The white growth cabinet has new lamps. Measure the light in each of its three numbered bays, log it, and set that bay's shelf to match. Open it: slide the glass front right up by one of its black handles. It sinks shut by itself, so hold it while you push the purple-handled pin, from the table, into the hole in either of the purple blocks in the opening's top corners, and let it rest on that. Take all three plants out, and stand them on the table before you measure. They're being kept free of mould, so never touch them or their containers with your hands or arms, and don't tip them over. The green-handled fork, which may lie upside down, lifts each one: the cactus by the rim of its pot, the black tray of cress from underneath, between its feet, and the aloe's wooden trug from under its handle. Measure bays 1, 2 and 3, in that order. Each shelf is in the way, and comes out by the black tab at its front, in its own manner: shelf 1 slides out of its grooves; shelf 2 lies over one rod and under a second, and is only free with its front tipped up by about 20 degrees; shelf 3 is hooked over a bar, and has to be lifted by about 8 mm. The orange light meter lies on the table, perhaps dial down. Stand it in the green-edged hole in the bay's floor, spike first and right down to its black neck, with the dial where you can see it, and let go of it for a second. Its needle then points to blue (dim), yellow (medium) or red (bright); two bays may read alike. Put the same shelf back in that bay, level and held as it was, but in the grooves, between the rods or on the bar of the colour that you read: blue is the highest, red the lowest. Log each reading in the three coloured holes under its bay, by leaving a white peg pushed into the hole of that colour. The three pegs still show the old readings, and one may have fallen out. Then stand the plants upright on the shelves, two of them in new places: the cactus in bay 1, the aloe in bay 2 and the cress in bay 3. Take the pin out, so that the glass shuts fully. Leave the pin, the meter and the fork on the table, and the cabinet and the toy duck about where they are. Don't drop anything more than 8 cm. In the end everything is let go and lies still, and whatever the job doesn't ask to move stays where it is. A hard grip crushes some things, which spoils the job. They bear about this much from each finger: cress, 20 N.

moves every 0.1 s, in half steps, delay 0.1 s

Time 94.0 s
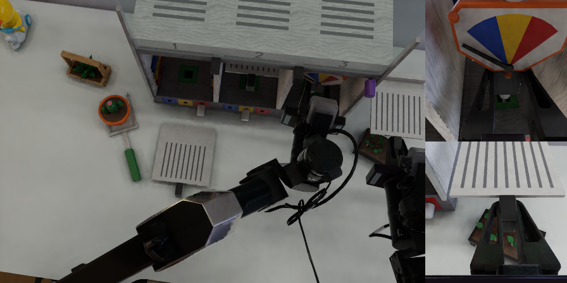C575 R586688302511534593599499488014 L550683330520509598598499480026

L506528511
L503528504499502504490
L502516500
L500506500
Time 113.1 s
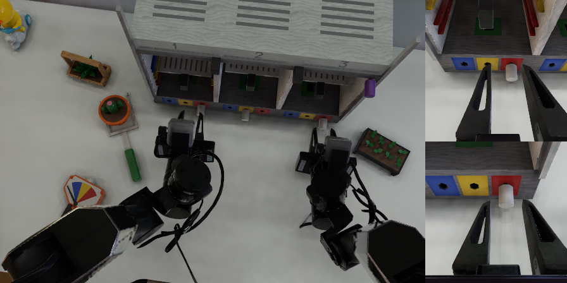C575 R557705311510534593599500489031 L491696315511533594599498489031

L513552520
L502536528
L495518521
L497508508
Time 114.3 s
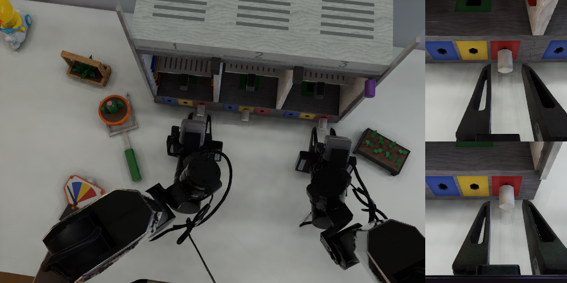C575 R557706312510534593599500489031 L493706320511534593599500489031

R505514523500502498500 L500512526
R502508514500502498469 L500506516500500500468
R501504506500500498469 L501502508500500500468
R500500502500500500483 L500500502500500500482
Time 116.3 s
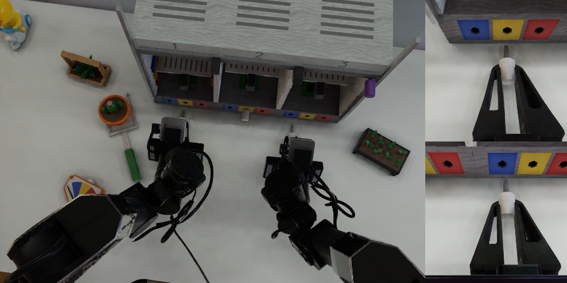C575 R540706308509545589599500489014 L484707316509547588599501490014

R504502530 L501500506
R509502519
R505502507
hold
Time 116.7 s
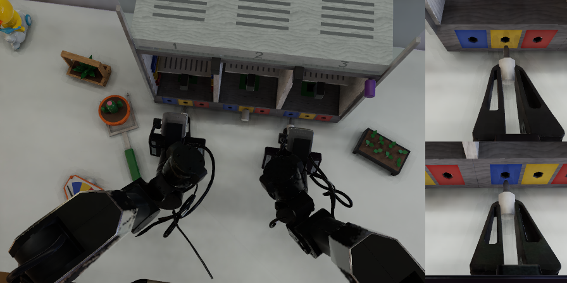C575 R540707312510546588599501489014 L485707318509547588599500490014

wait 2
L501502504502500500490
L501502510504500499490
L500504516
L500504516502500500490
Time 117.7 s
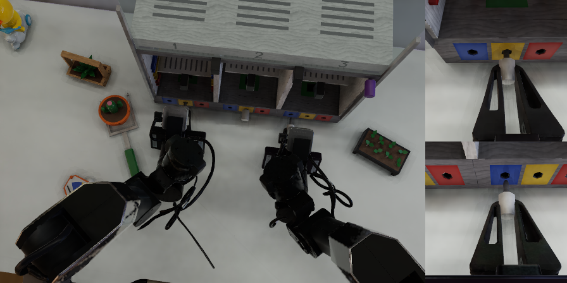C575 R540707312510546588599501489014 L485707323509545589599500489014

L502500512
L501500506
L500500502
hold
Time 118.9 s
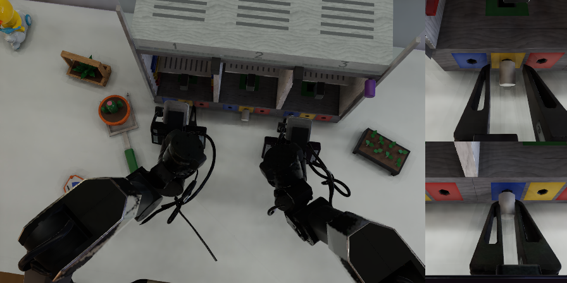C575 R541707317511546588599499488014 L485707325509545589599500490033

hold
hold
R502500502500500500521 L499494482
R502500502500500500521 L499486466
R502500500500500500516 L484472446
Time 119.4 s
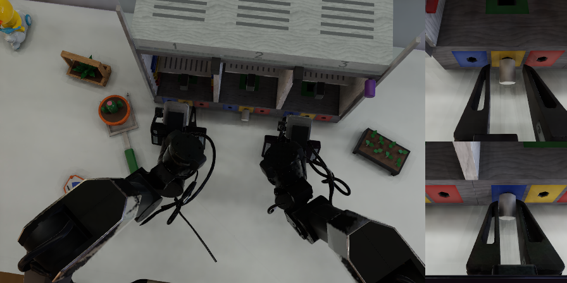C575 R541707318511546588599499488025 L485707323509545589599501490033

L466458436
R495490481 L427450444498500498500
R488480461500498500500 L398446454495498497500
R461470453506496501500 L392446463
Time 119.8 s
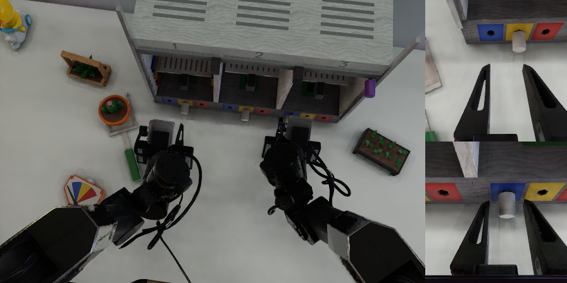C575 R541707317511546588599499488033 L479703313510547588599501488033

R443466454508498501500 L406450463500496498500
R407478469512498500500 L439466473498500498500
R381486489516498500500 L463478483
R395502511514498500500 L483488492
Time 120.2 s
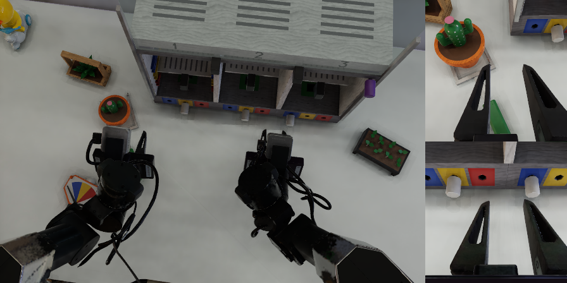C575 R528701309511540591599499488033 L462695307509549586599500489033

R427518525510498499500 L491498495
R475522534 L495500497
R501522536 L498500498
R510510525
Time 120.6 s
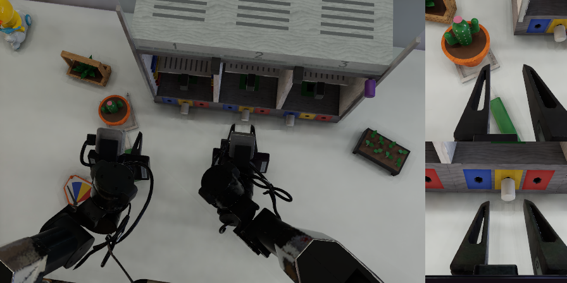C575 R516704313510534593599499490033 L460694306509549586599500489033

R506502511
hold
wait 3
R499504510
R503510522500502500500
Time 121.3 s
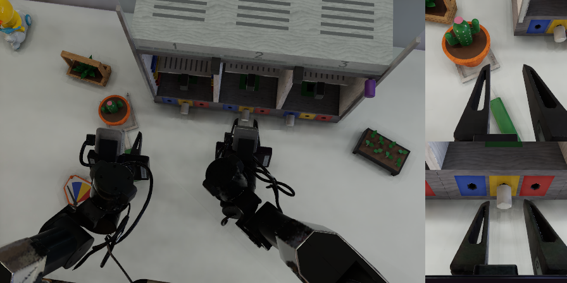C575 R517705316511534593599499489033 L460694306509549587599500489033

R506514525
R508512527
R504506516500500500467
R503502508500500500467
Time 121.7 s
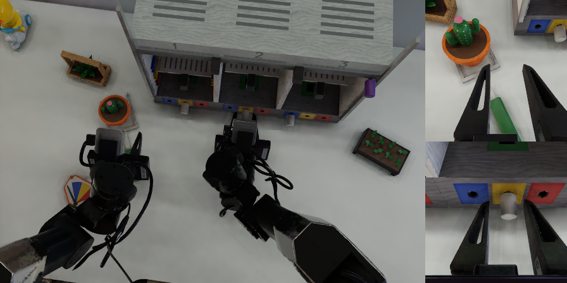C575 R517707320511534594599500488027 L460694306509549586599500489033

R502500502500500500481
R502502502500500500487
R502502502500500500487
R502500502500500500487
R502500500
R500500500
R496498484496500501490
R493496467492500501490
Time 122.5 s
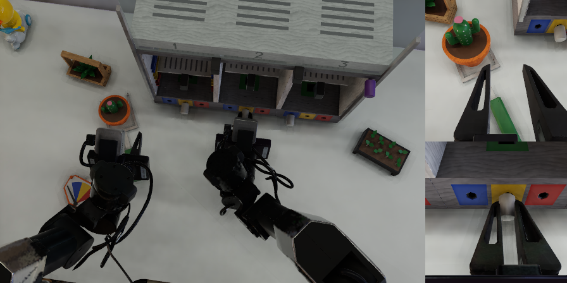C575 R517707320511534593599500488014 L460694306509549586599500489033

R489496455490498499490
R485496452490498499490
R465492465490500501490
R446486474490500503490
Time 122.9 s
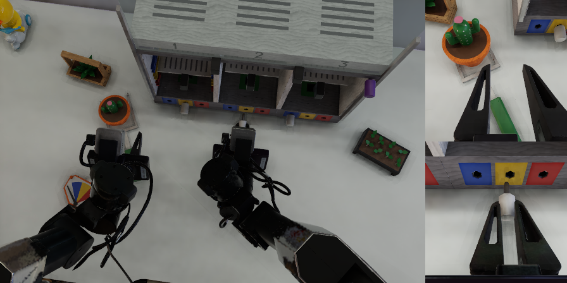C575 R515708313510541591599500489014 L460694306509549586599500489033

R446486490492498503490
R462496500492498499490
R490504518
R506502527
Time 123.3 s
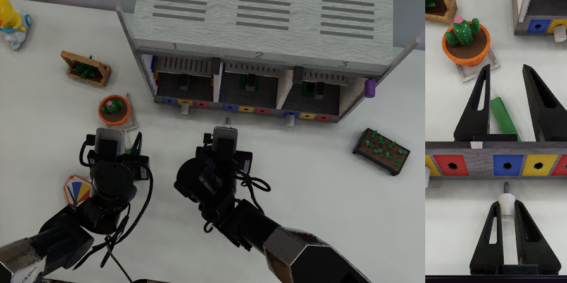C575 R507706312509546588599501490014 L460694306509549586599500489033

R513500520
R507500507
hold
hold
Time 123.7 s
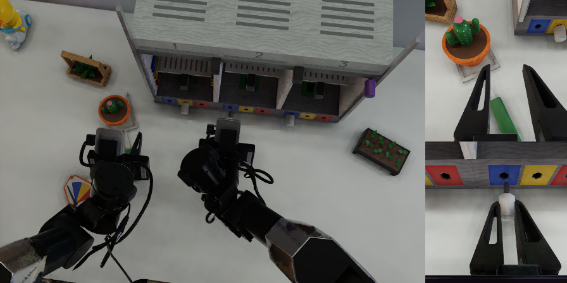C575 R509707315510547588599500489014 L460694306509549586599500489033

R497500496
hold
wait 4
R503502506502502498490
R506506511504502497490
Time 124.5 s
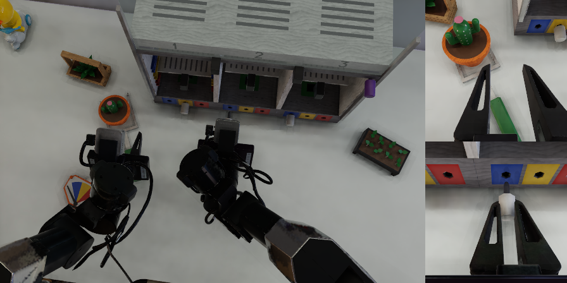C575 R508707315510546588599500489014 L460694306509549586599500489033

R505504518504500499490
R501498520
R505496521
R505500521
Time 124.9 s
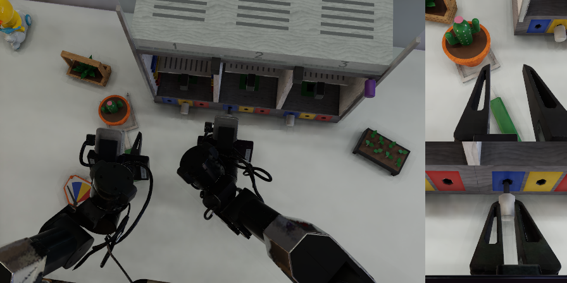C575 R508707318510544589599499489014 L460694306509549586599500489033

R505502521
R505502519
R502500512
R501500504
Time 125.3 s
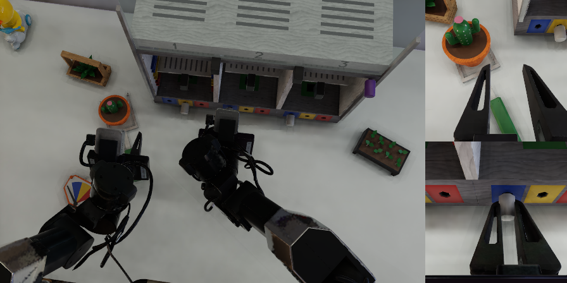C575 R509707321510544589599499489014 L460694306509549586599500489033

hold
hold
R502500502500500500521 L504512487500492502508
R502500502500500500521 L508526475501482504508
R502500502500500500516 L510540460505464503505
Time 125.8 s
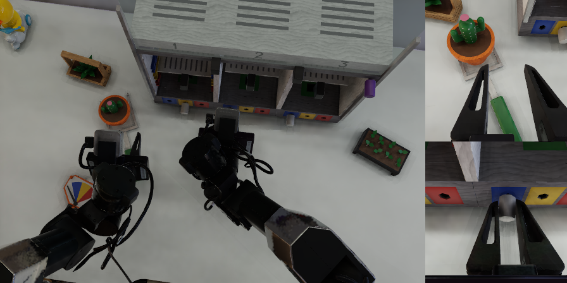C575 R509707321510544589599499489025 L459694305504548587600500495038

L503550451507446503500
R499494482 L500544458503458506500
R494486462 L500532474501472506500
R506476447 L499514490502484502500
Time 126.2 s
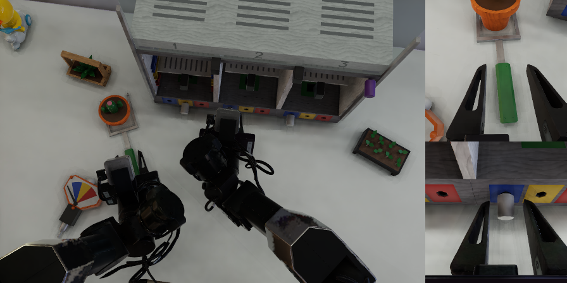C575 R509707320511545589599499489033 L457703296475546585596499528041

R520468441 L506506497
R572470453498502500500 L506500501
R613474469496502501500 L506498501
R636474474496504501500 L506498501
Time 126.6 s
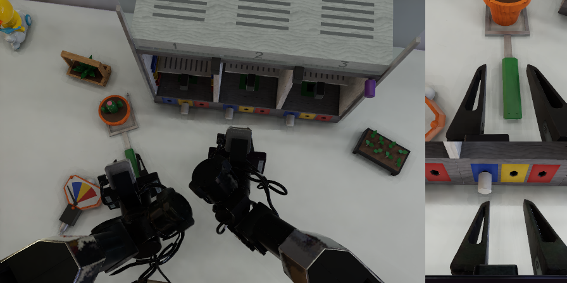C575 R517702310510546588599499490033 L457704295471545584595501533041

R637472468496506501500 L506498501
R630472463
R628470463498502502500
R618474466
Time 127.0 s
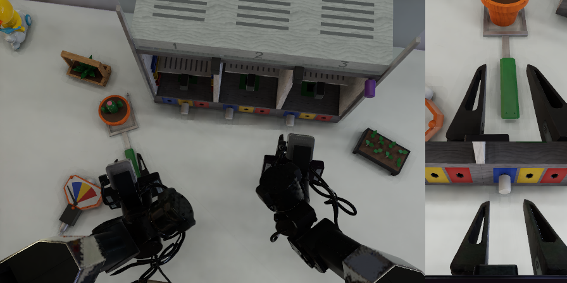C575 R542697304510548587599499489033 L457704295471545584595500532041

R607476470
R570484482498502500500
R541492488
R514496496
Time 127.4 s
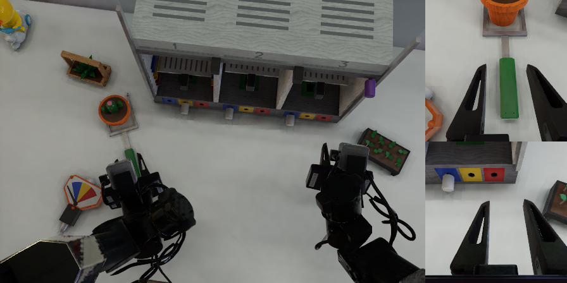C575 R559694300511549586599500488033 L458704295471545585595500532041

R506500497
hold
hold
L495512505498500502500
L489526510496498503500
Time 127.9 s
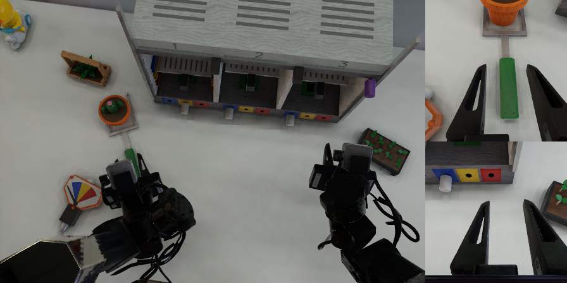C575 R560693300511549586599500488033 L458704295471545585595500532041

L486536514
L488540514
L492532511
L493524507
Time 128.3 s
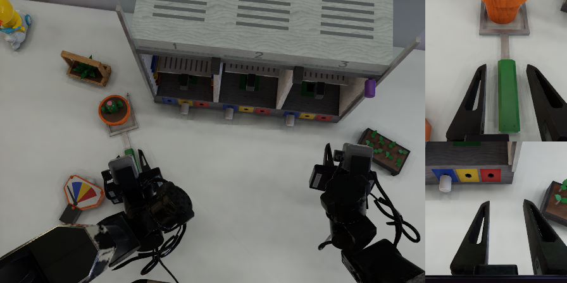C575 R560693300511549586599500488033 L457709299471545584594500533041

L495514505500500500460
L494508501500500500460
L494506499498500502473
L495504497498500502483
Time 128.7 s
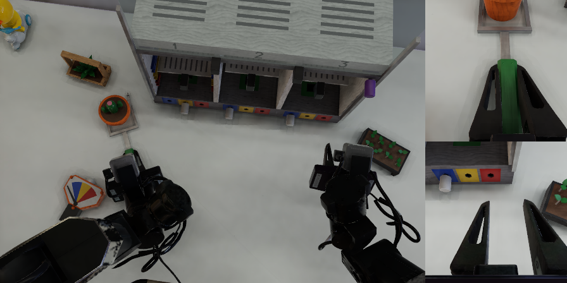C575 R560693300511549586599500488033 L457711300471544585594500533018

L496504499498500502483
L496504499498500502483
L498504498
L498502498
L500490500500500498490
L502478502
L506464501503500495490
L510452501505502493490
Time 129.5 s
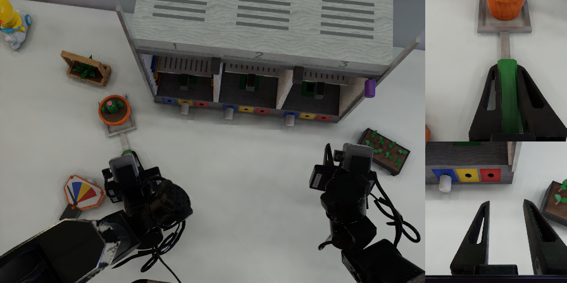C575 R560693300511549586599500488033 L456710299470546584594503533018

L510446501505502493490
L508446503505502493490
L508456503505500493490
L506466501505500495490
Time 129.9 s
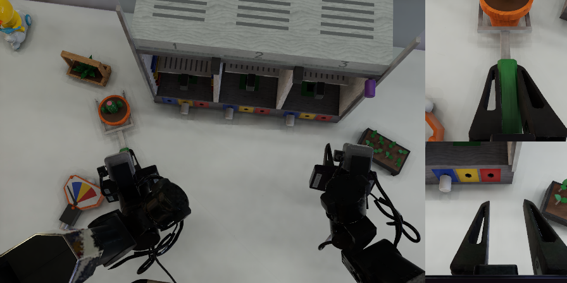C575 R560693300511549586599500488033 L456703298470546584595502532018

L506478501
L507484503
L507484503505500495490
L507486503505500495490
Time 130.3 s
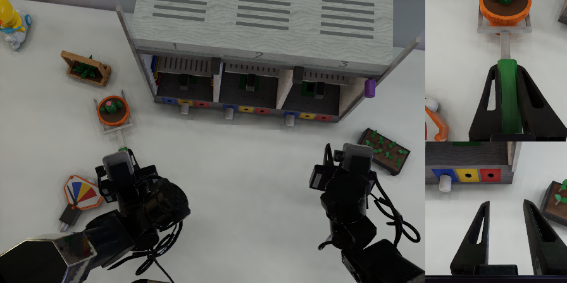C575 R560693300511549586599500488033 L456702298470546584595502532018

L507486505505500495490
L507486505503500495490
L507488503
L504492501
L502496500
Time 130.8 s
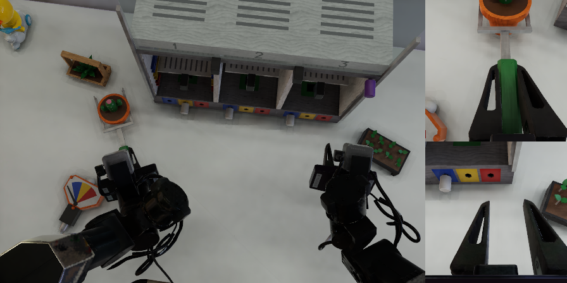C575 R560693300511549586599500488033 L456700299471546584595501532018

hold
hold
hold
hold
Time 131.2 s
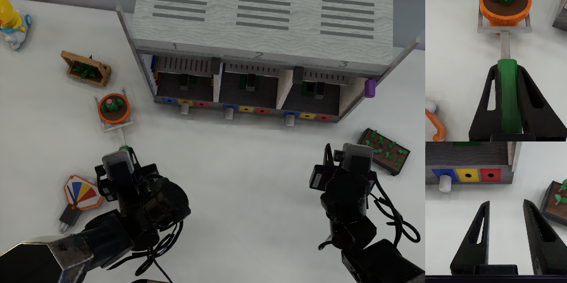C575 R560693300511549586599500488033 L457700299471546584595500532018

L502490502
L502480502502500500490
L502468500
L501462496
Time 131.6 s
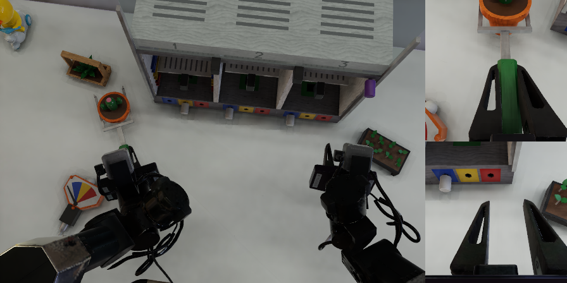C575 R560693300511549586599500488033 L457698299471545584595500532018

L504470487502502498490
L507482481502504498490
L517482467500512500490
L528474455500516500490
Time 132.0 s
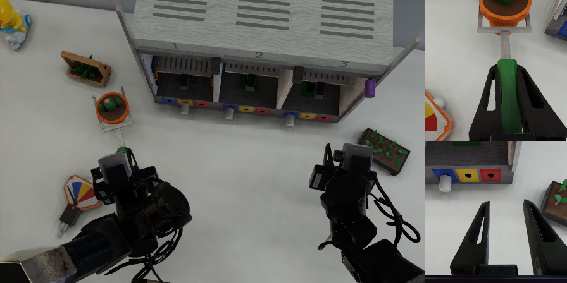C575 R560693300511549586599500488033 L458693296473545585595500530018

L550454458502526498490
L568440466500536498490
L575432477501538496490
L575430485501536496490
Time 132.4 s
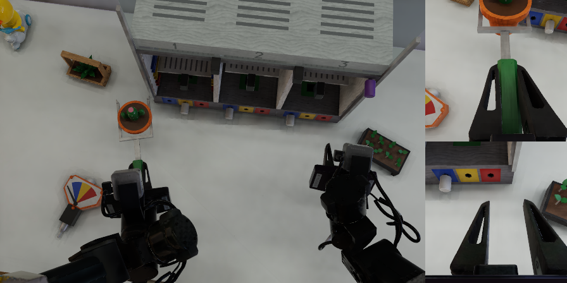C575 R560693300511549586599500488033 L468684288489545589599501511018

L561442491499530496490
L549454493500524498490
L530472496500514500490
L520484497500510498490
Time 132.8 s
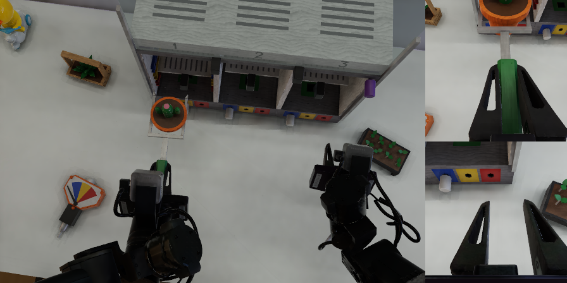C575 R560693300511549586599500488033 L479674286507545589600500492018

L509496519500504500490
L504500538500498500490
L500502538
L504504526500500500490
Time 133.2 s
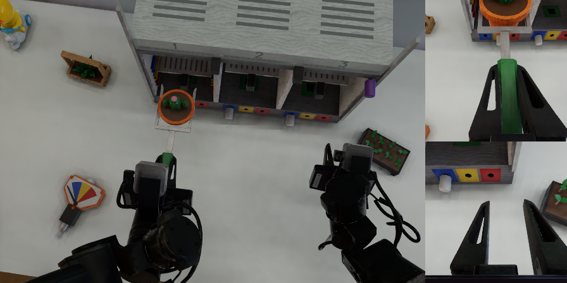C575 R560693300511549586599500488033 L481672290510545589599500489018

L506504511
L501504504
L498506502
L500506502
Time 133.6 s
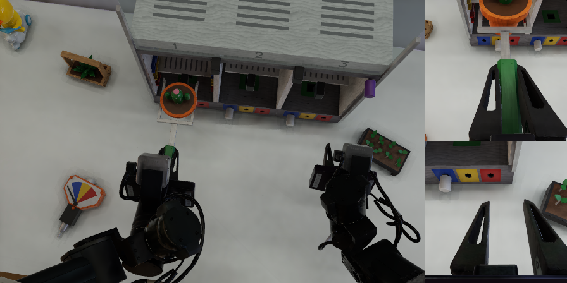C575 R560693300511549586599500488033 L482672292510544589599499489018

L500506502
L500504500
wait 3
L497506510498498502490
L495512519
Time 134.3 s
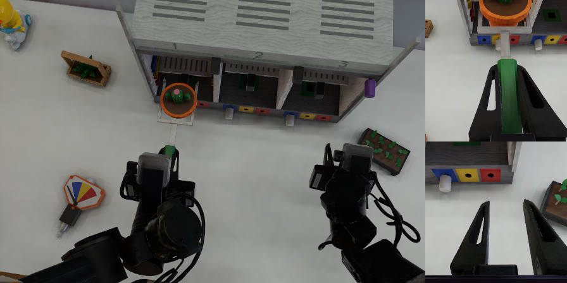C575 R560693300511549586599500488033 L482672292510545589599499489018

L500508542
L507504560
L507498576
L510496583
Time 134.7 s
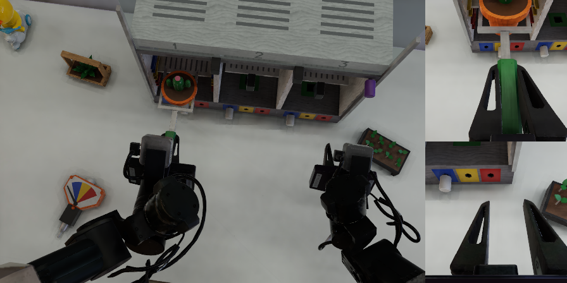C575 R560693300511549586599500488033 L482674301510546588599501489018

L511496585
L512498583
L510500567
L510502553502500498490
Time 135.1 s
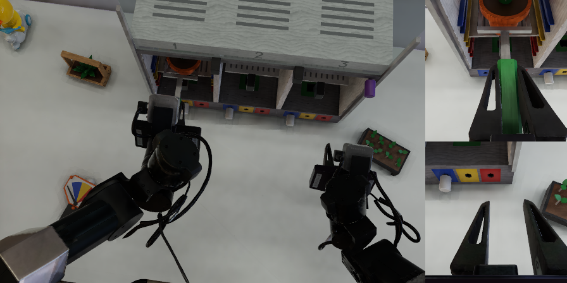C575 R560693300511549586599500488033 L484674316509546589599501489018

L506508529
L502512514500500498490
L501514504
L500514500
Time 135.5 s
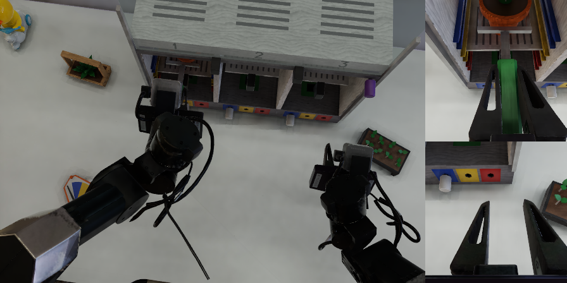C575 R560693300511549586599500488033 L484675322509545589599500489018

L500524498
L500532498498500502490
L500534498
L502530500
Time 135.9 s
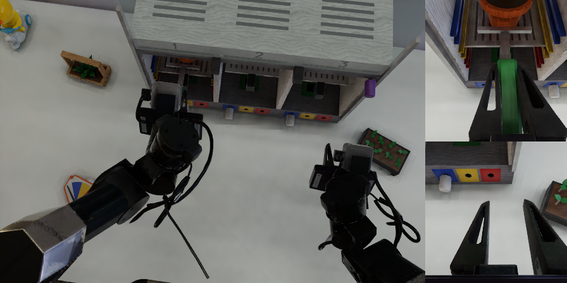C575 R560693300511549586599500488033 L484679322509545589599500489018

L502518500
L502508500
hold
hold
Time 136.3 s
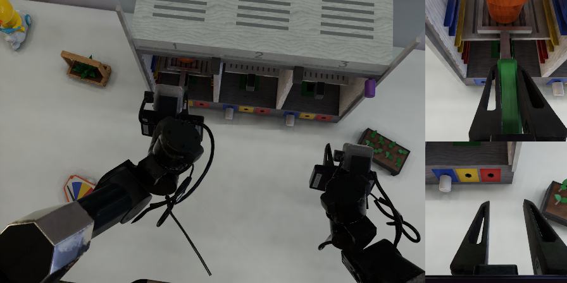C575 R560693300511549586599500488033 L484682322509545589599501489018

hold
L503498479500502498490
L505494463
L502492447
L498492442
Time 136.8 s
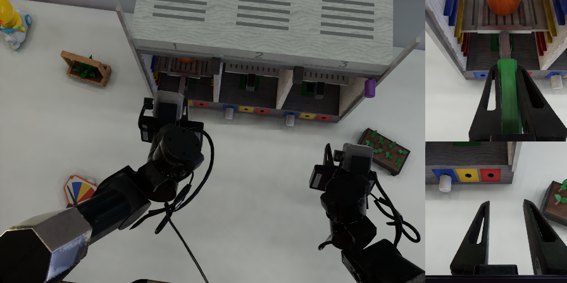C575 R560693300511549586599500488033 L484682318509546588599500489018

L495494436502504500490
L495494436
L495494422
L492494406
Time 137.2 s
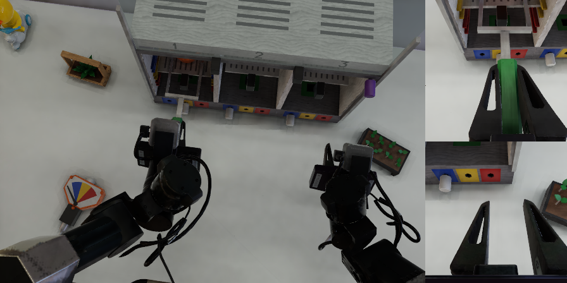C575 R560693300511549586599500488033 L483682306510545589599500489018

L482496402
L472496405
L448502447500500500490
L429508484
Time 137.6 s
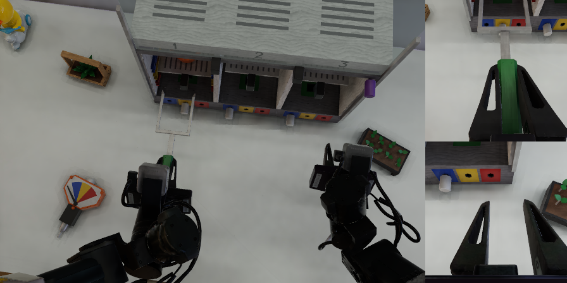C575 R560693300511549586599500488033 L479682289510545589599500488018

L391514512500500498490
L363518520500502498490
L348514526501500496490
L349512530501500494490
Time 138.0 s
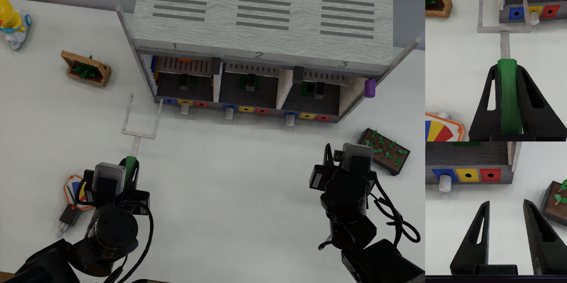C575 R560693300511549586599500488033 L460686291514547587598502483018

L354512538501500494490
L356516541501498496490
L365514546502502498490
L372516549500504498490
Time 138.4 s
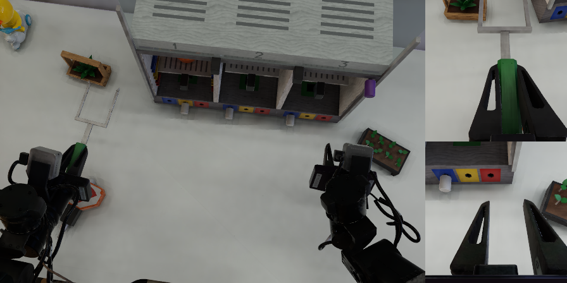C575 R560693300511549586599500488033 L436688298523545586597501474018

L405524544497502496490
L439528537498502498490
L479538523
L492540517
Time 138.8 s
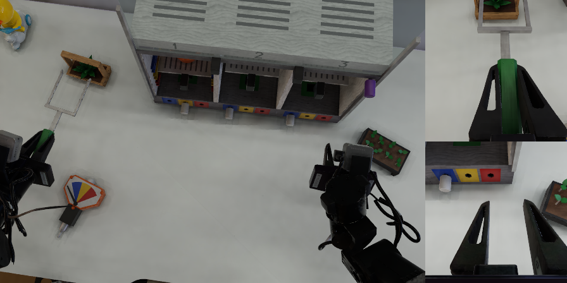C575 R560693300511549586599500488033 L421692305526544586595501470018

L503530506
L504520497
L504506497
L502502500
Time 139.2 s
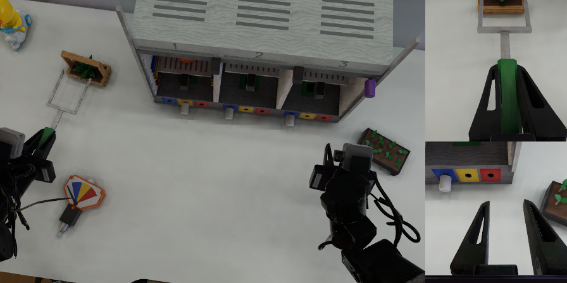C575 R560693300511549586599500488033 L420696307526545585595501470018

hold
L506498513
L510496529502502500490
L517496548
